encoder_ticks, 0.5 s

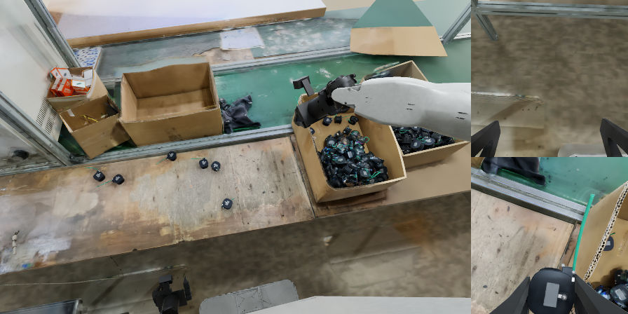R joints -68 -62 91 102 -104 -40 -30, 609 -258 247, 42 15 -89, 32 -95 -1, 35. L joints -28 5 3 -68 4 -4 4, 261 288 -215, 69 0 -72, 1 -100 0, 89. Torso joints -155. Base. Head -12 58. Camera 167 47 837, 50 -10 -86, -21 -98 -1
1273,1342,3086,3213,868,1594,1703,35,1729,2101,2081,1276,2092,2005,2097,89,-155,0,0,2048,1911,2711

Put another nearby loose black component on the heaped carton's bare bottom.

1265,1308,3089,3145,943,1581,1829,0,1729,2101,2081,1276,2092,2005,2097,89,-155,0,0,2048,1911,2711
